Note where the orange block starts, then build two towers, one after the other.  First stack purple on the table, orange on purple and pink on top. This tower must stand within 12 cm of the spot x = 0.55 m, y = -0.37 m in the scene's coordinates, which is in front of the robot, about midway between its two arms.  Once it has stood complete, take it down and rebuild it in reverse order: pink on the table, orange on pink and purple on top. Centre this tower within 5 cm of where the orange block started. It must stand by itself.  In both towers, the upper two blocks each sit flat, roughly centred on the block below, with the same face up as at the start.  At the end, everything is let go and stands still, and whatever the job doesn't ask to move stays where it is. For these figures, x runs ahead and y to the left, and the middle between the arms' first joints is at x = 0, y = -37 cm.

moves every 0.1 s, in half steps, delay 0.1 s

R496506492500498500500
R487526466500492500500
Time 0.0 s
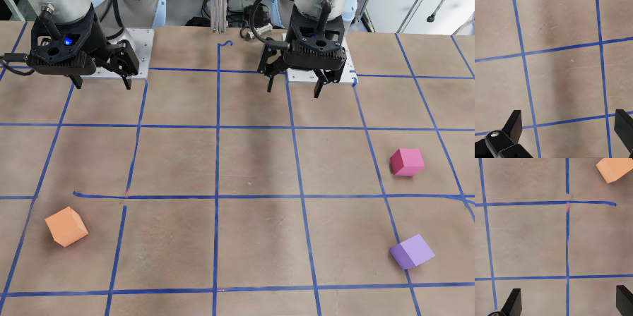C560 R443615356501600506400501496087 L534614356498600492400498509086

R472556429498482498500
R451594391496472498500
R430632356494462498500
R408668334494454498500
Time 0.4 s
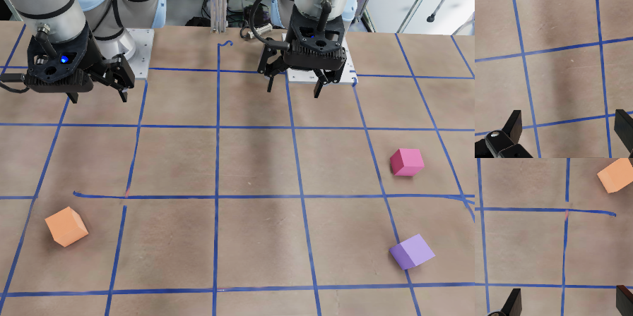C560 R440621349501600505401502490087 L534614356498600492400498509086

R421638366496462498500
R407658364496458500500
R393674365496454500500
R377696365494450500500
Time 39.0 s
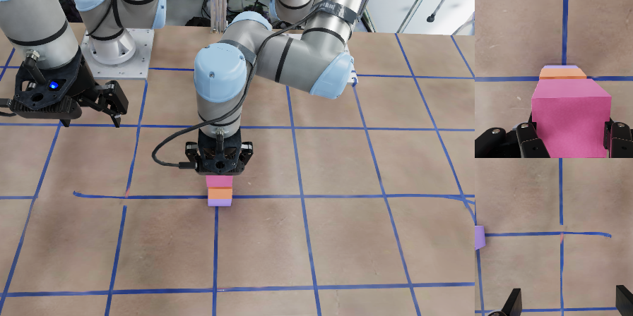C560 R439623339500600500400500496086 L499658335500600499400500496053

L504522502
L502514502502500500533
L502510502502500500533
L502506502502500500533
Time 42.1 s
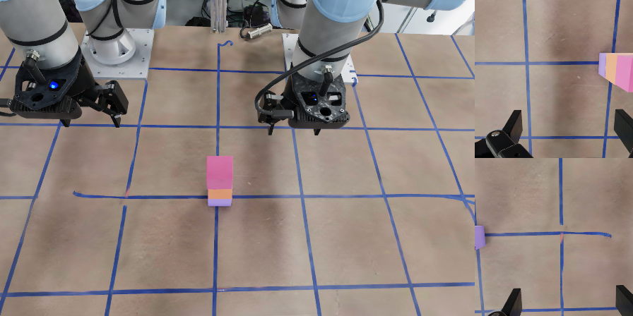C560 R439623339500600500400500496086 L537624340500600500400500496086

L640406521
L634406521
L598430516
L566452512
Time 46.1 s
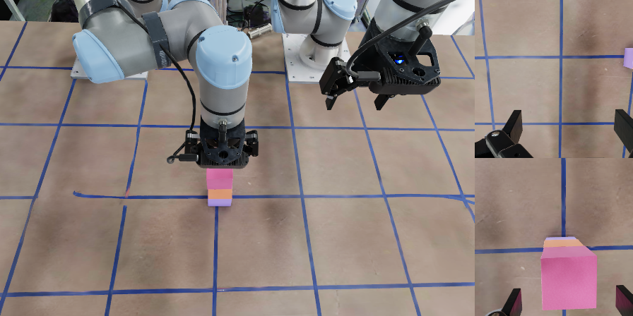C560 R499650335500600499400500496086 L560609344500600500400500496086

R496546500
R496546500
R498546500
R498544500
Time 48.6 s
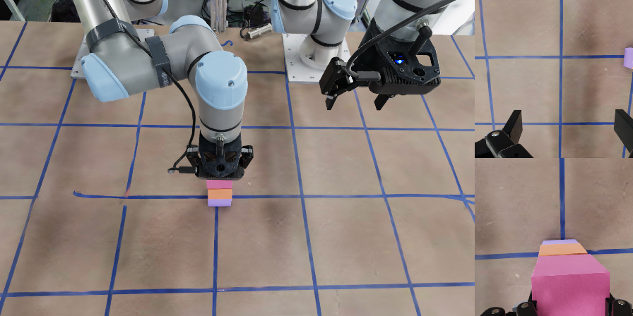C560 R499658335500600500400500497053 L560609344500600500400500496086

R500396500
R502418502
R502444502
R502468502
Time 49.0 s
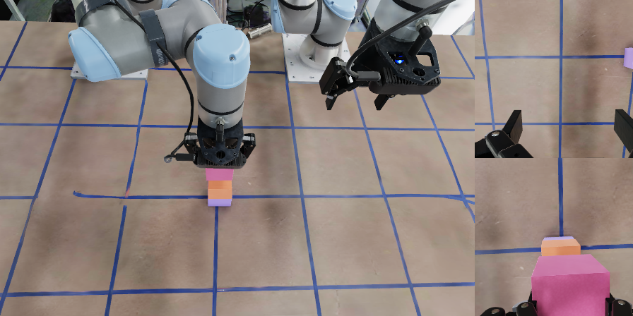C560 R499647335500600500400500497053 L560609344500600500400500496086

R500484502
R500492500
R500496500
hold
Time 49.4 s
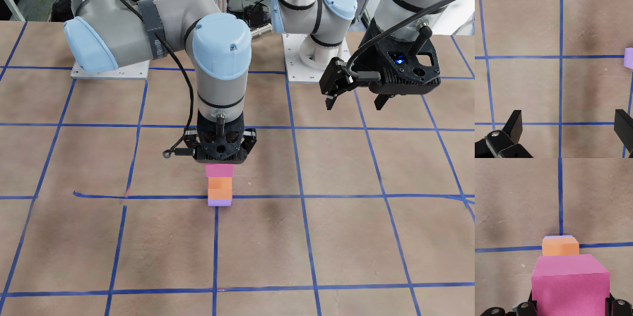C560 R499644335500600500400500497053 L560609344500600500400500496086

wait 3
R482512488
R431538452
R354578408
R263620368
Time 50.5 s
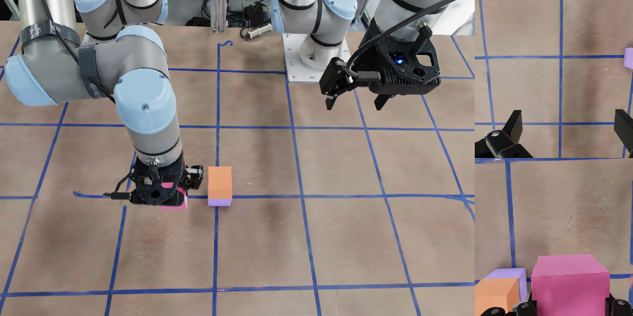C560 R470658318500600499400500497053 L560609344500600500400500496086

R291596447
R239616454
R301588471
R266600482500498500490
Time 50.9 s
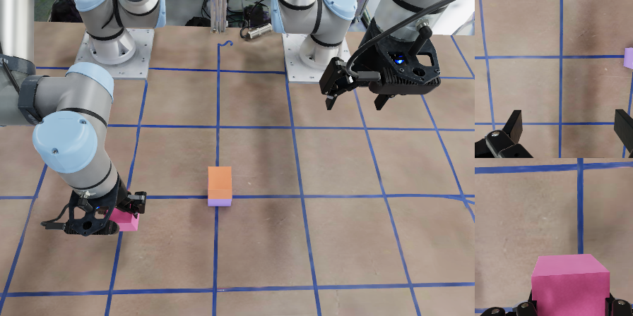C560 R441670310500600499400500497053 L560609344500600500400500496086

R266600496
R316580501
R350566506
R406542508
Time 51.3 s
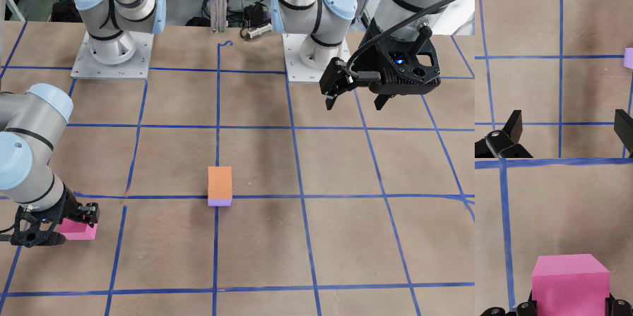C560 R415681308500600499400500496053 L560609344500600500400500496086

R444528507
R470516505
R484510504
R492508502
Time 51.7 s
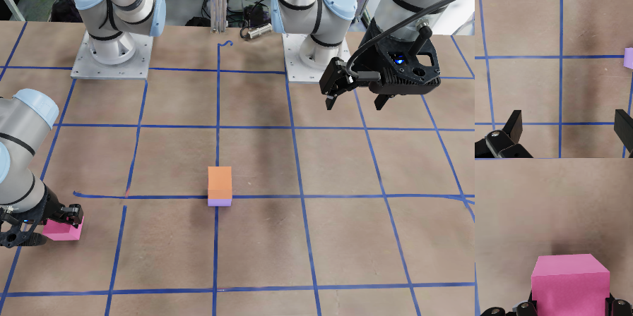C560 R407685309500600499400500496053 L560609344500600500400500496086

R496506502
R498506502
R500504502
hold
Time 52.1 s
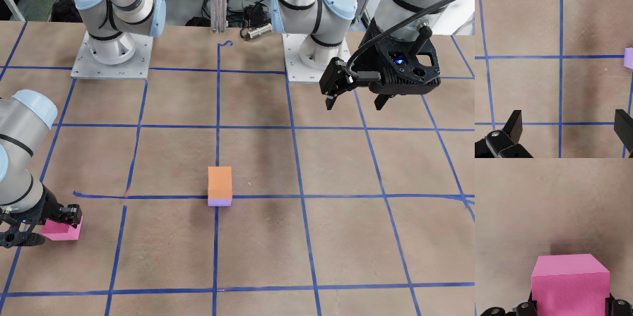C560 R406685309500600499400500496053 L560609344500600500400500496086

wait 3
R500510500
R500520500
R500526500
R500532502
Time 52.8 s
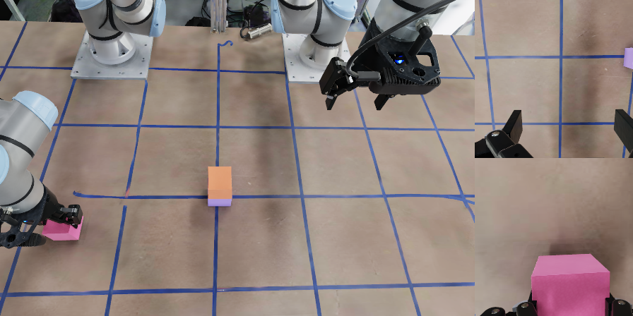C560 R406687309500600499400500496053 L560609344500600500400500496086

R500526502
R500522500
R500514500500500500534
R500508500500500500534
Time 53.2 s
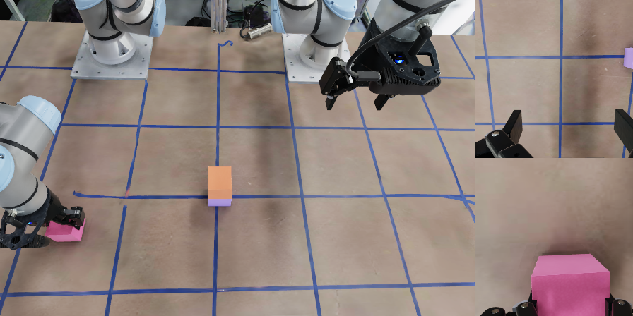C560 R406690310500600499400500496053 L560609344500600500400500496086

R500504500500500500534
R500502500500500500534
R500500500500500500529
R500500500500500500512
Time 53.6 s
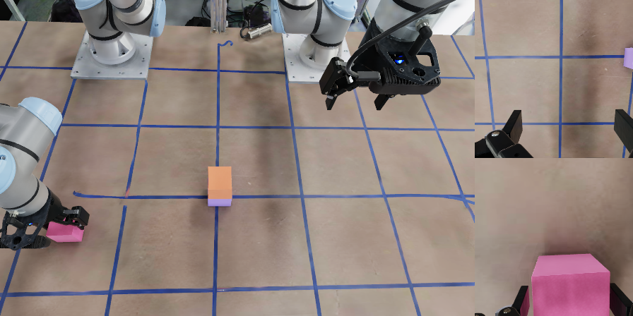C560 R406691310500600499400500496081 L560609344500600500400500496086

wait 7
R500480500
R500460500
R508426502
R518394502
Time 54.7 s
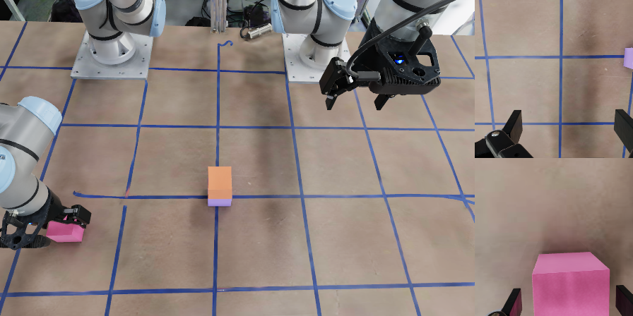C560 R406689310500600500400500496086 L560609344500600500400500496086

R550382511
R580378520
R607382529
R625388533
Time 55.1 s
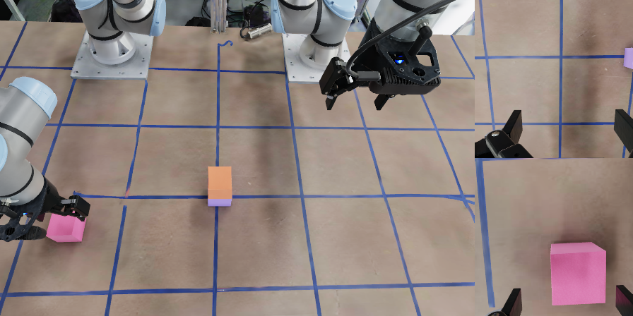C560 R411677311500600500400500496086 L560609344500600500400500496086

R625398533
R621408533
R587432524
R558454515
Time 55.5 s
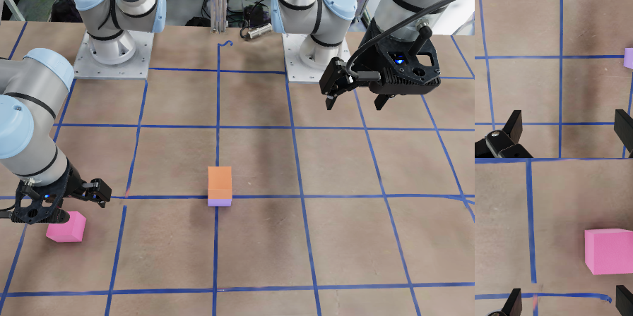C560 R425665315500600500400500496086 L560609344500600500400500496086

R532474509
R516484504
R508490500
R504494500
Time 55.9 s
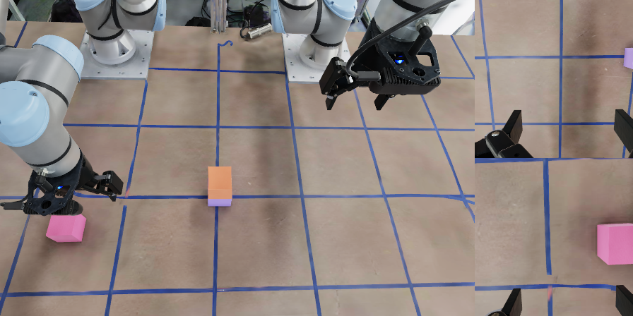C560 R431661317500600500400500496086 L560609344500600500400500496086

hold
hold
hold
hold
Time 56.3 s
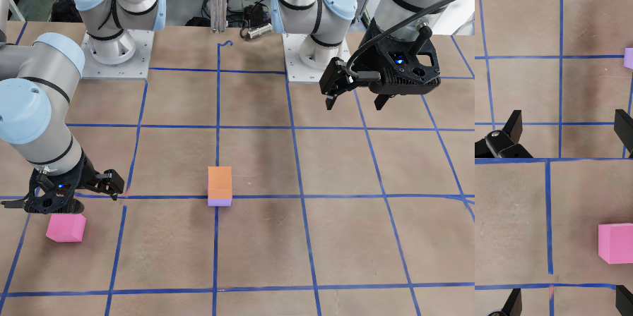C560 R431660317500600499400500496086 L560609344500600500400500496086

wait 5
R530504503
R610506511
R715510529
R703508527
R777512557
R715508549
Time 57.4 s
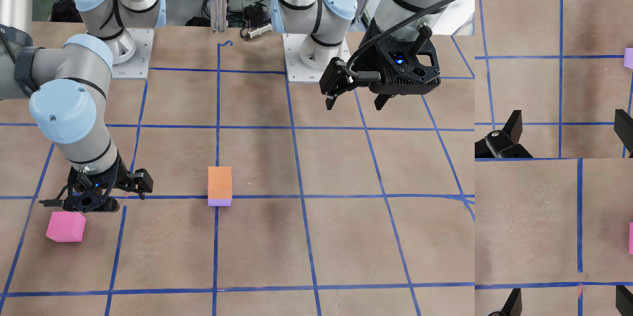C560 R449661319500600499400500496086 L560609344500600500400500496086

R764512581
R702508567
R724510588
R692508583
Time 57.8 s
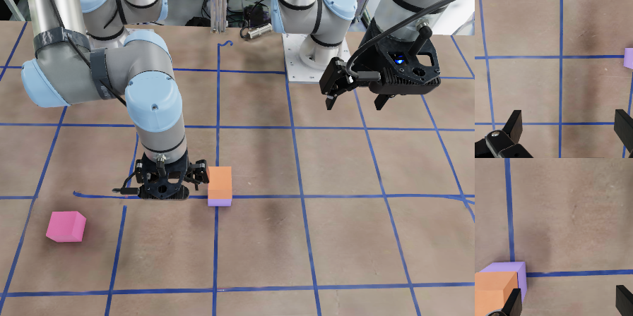C560 R478662326500600499400500496086 L560609344500600500400500496086

R644506566
R595504546
R553502527
R528500515
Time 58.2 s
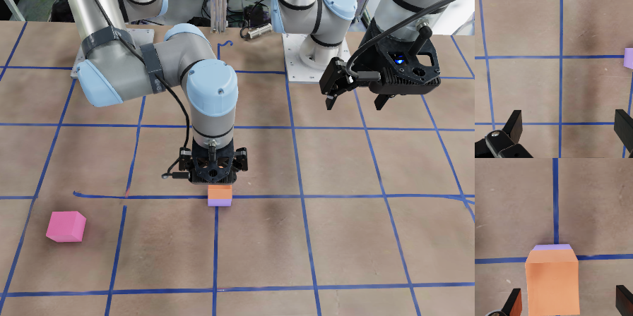C560 R496663334500600499400500496086 L560609344500600500400500496086

R514500506
R508500504
R504500502
hold
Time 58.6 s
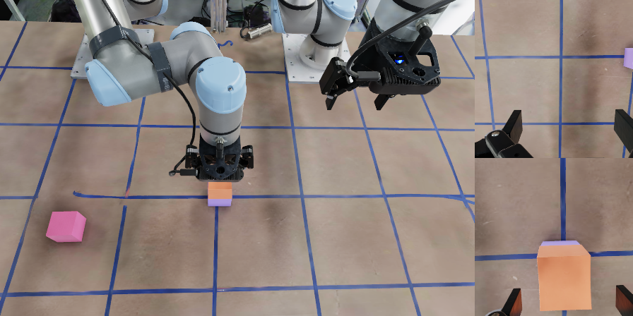C560 R499663335500600499400500496086 L560609344500600500400500496086

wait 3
R498510500
R498520500
R498532500
R498540502
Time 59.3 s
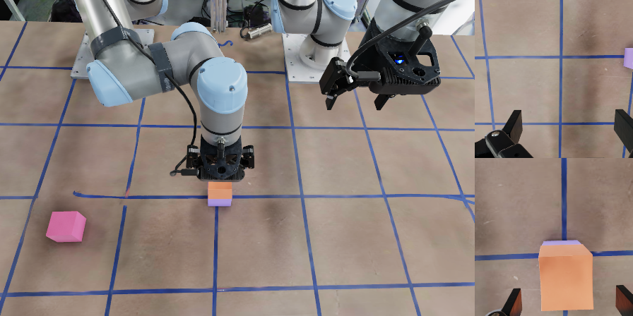C560 R499664335500600499400500496086 L560609344500600500400500496086

R500542502
R500544500
R500544500
R498546500
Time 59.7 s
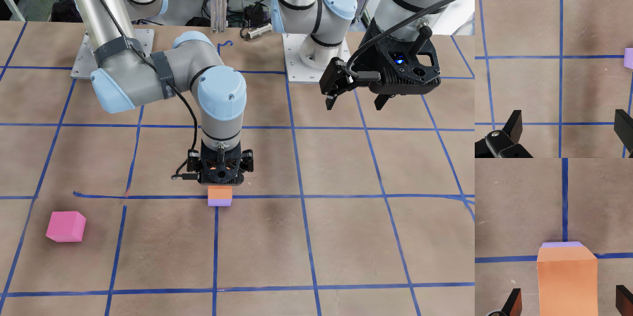C560 R499669336500600499400500496086 L560609344500600500400500496086

R498544500
R498542500
R498534500
R498526500
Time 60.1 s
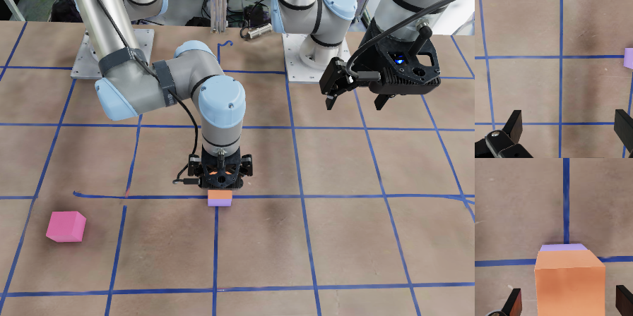C560 R499674336500600499400500496086 L560609344500600500400500496086

R498516500500500500460
R498510500500500500460
R498506500500500500460
R498504500
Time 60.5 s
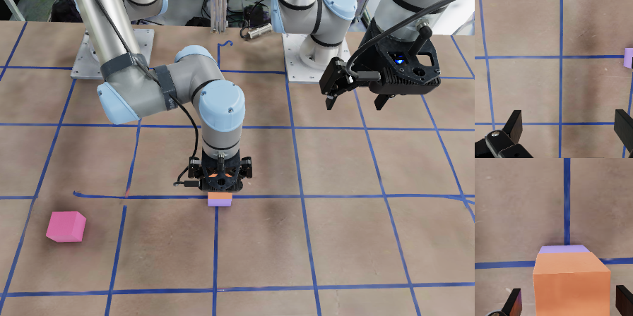C560 R499676336500600499400500496079 L560609344500600500400500496086

R498502500500500500460
R498502500500500500460
R500500500502500500460
R500500500500500500460
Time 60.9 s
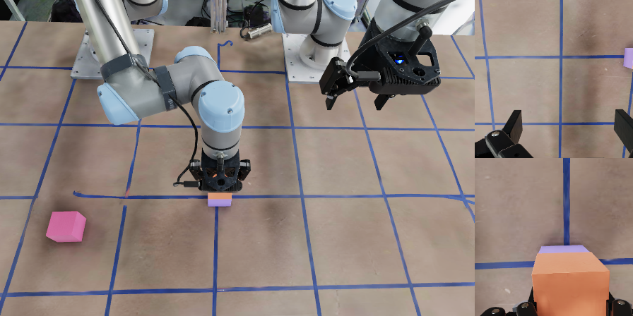C560 R499676336500600499400500496053 L560609344500600500400500496086

R500500500500500500460
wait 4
R502484500
R502472500
R502446500
R500424500
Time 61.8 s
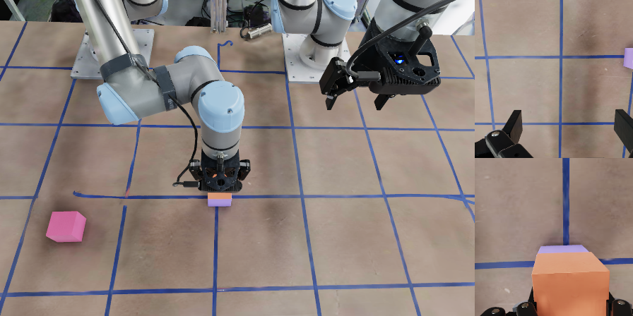C560 R499676336500600499400500496053 L560609344500600500400500496086

R500414502
R500408502
R500430502
R502450502
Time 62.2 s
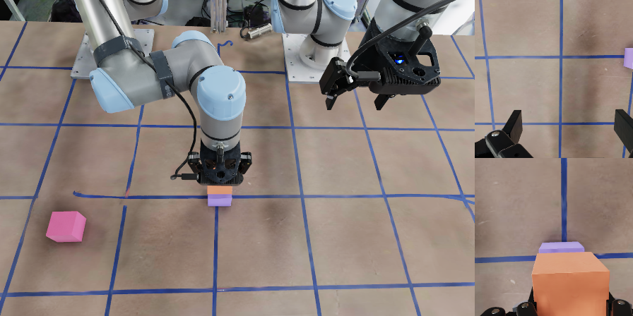C560 R499666335500600499400500496053 L560609344500600500400500496086

R502470502
R502484502
R502490502
R502494502
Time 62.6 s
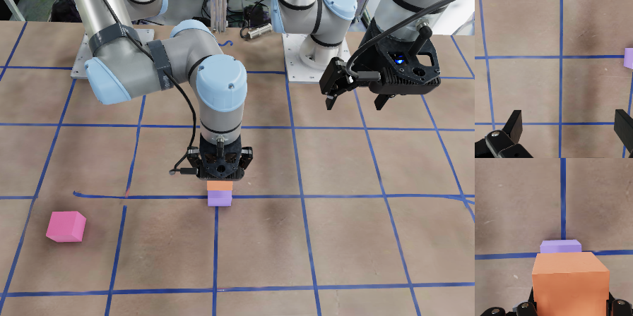C560 R499662335500600499400500496053 L560609344500600500400500496086

R500496502
hold
hold
hold
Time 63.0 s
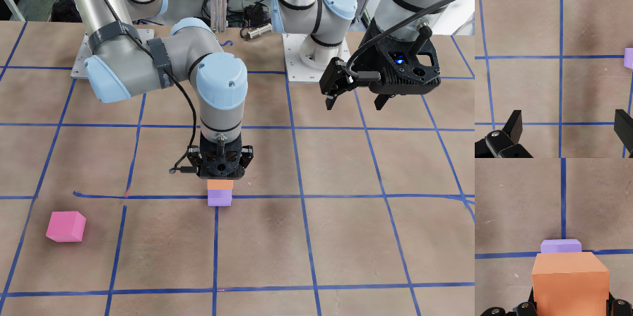C560 R499661336500600499400500496053 L560609344500600500400500496086

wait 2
R480504488
R429510456
R350516416
R261522380
R289520397
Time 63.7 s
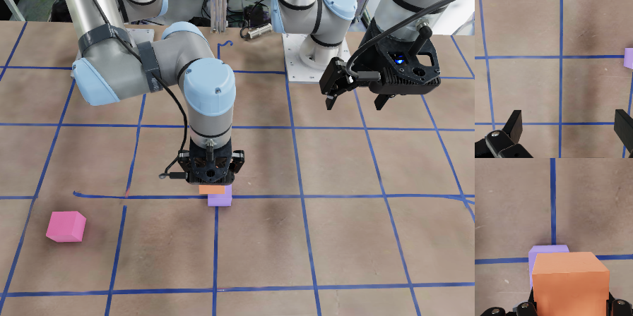C560 R491662331500600499400500496053 L560609344500600500400500496086

R227524389
R292518421
R232522421
R293516445
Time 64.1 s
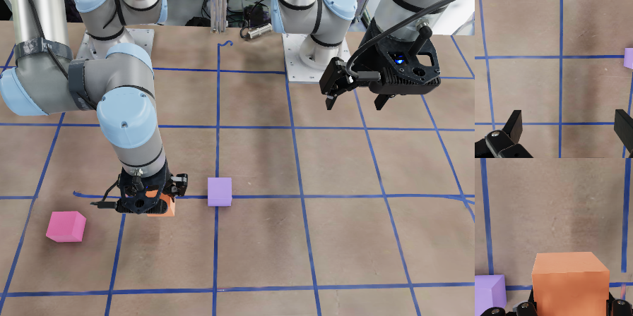C560 R462665318500600499400500496053 L560609344500600500400500496086

R241518448
R303514465
R269516472
R268516482
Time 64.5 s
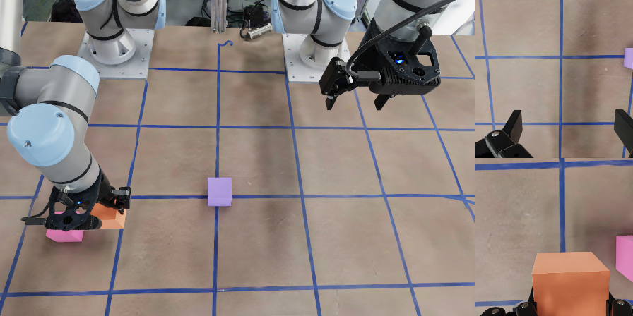C560 R435667312500600499400500496053 L560609344500600500400500496086

R294514489
R348510494
R406506500
R448504501
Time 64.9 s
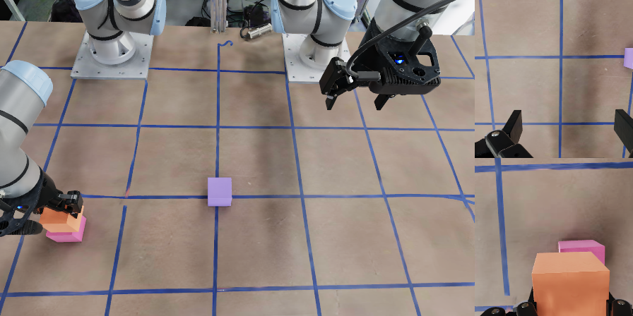C560 R411669310500600499400500496053 L560609344500600500400500496086

R474502499
R488500500
R494500498
hold
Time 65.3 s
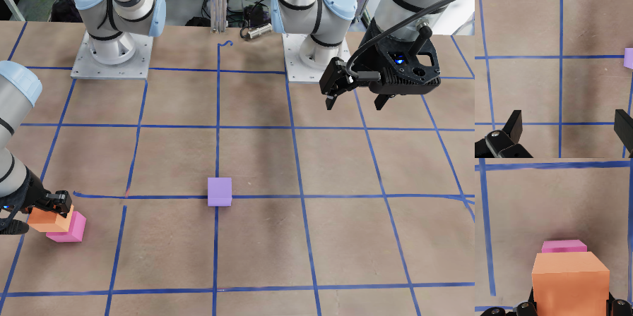C560 R406669310500600499400500496053 L560609344500600500400500496086

hold
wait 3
R502510500
R502518500
R502528500
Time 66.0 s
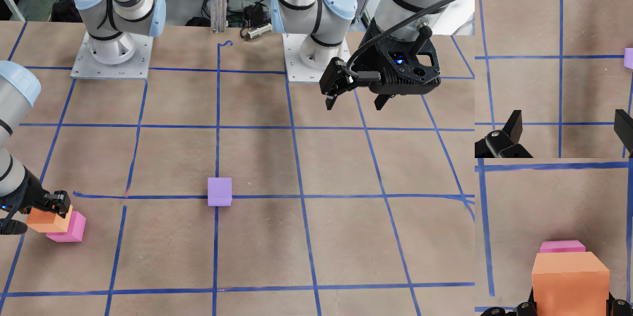C560 R406669310500600499400500496053 L560609344500600500400500496086

R502536502
R502538502
R502536502
R502530502
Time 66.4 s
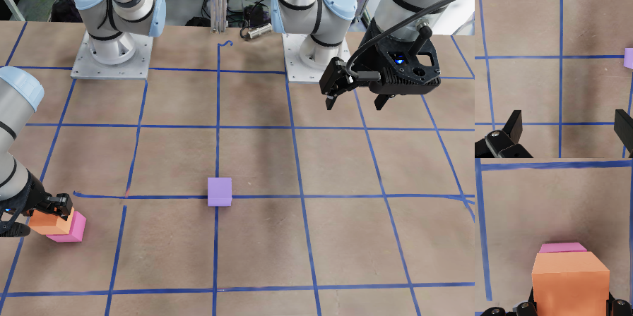C560 R406672310500600499400500496053 L560609344500600500400500496086

R502522502
R502516502502500500534
R502510502502500500534
R502508502502500500534
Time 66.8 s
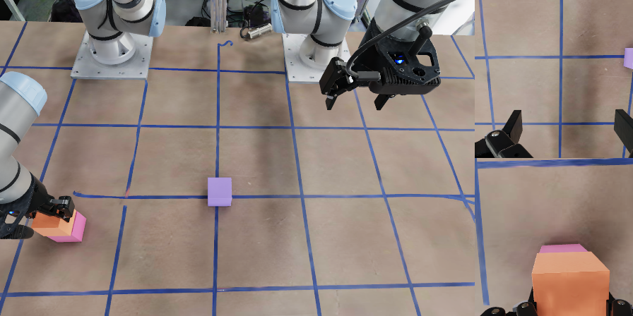C560 R406675310500600499400500496053 L560609344500600500400500496086

R502506502502500500534
R502504502502500500529
R500502502500500500512
hold
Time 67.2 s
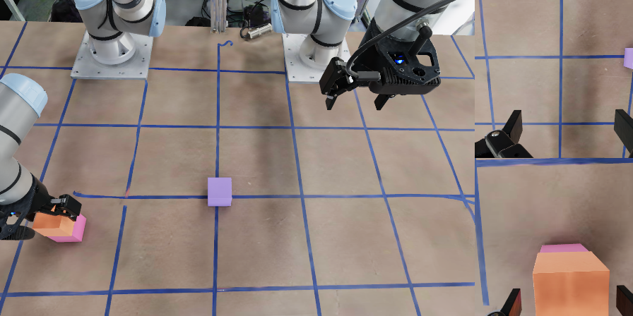C560 R406676310500600500400500496087 L560609344500600500400500496086

hold
hold
hold
hold
hold
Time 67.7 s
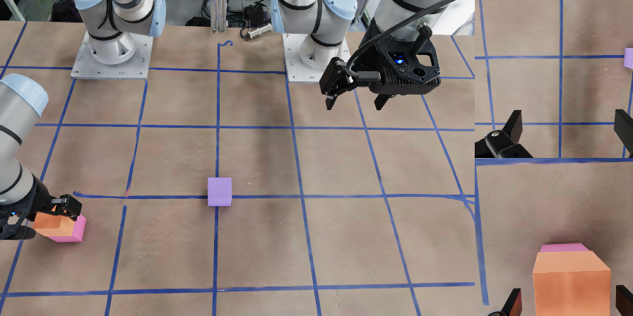C560 R406676310500600499400500496086 L560609344500600500400500496086

hold
R500478500
R500458500
R512422502
R524392505
R548388511
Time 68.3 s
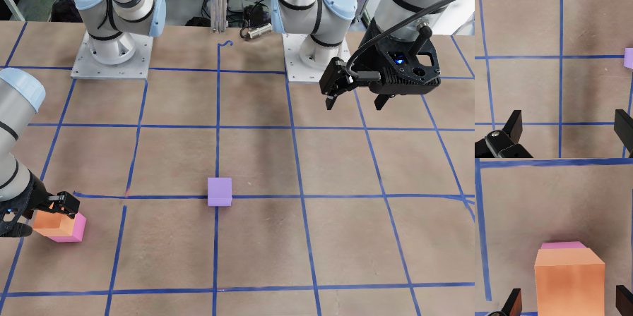C560 R406671310500600499400500496086 L560609344500600500400500496086

R570392518
R560420515
R546448511
R528472507
